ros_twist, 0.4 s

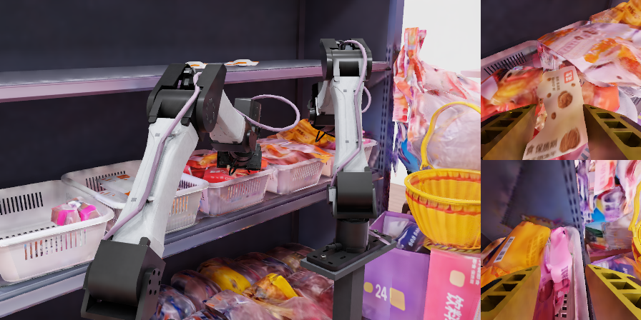R 326 -694 152, 16 -94 -29, -97 -9 -24, 50. L 370 -287 119, 72 -56 -41, -64 -77 -7, 50. Camera -482 489 412, 71 -66 -25, -68 -73 0

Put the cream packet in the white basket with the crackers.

right_twist: {linear: {x: 0.000, y: 0.000, z: -0.001}, angular: {x: 0.00, y: 0.00, z: 0.00}}
right_gripper: {position: 0.050}
left_twist: {linear: {x: -0.001, y: -0.002, z: -0.004}, angular: {x: 0.00, y: 0.03, z: 0.00}}
left_gripper: {position: 0.048}
